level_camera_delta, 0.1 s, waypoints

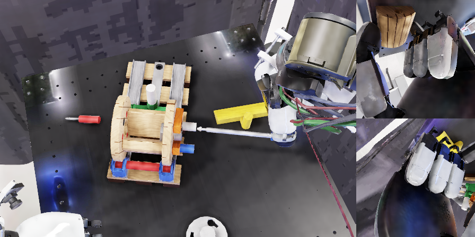R 161 589 299, -26 85 -46, -9 -49 -87, 11, tips 33 88 68, 33 51 73, 25 75 6, 39 75 -6, 52 74 -22. L -171 684 118, 8 97 -25, 96 -1 27, 45, tips 22 -104 71, 21 -32 73, 23 -72 9, 39 -70 -3, 56 -67 -12. Camera 698, 0 87 49, 100 0 0

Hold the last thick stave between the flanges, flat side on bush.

R500500500500500500489t500500500i500500500l500500500 L500480500500500500455i500501500m500500500
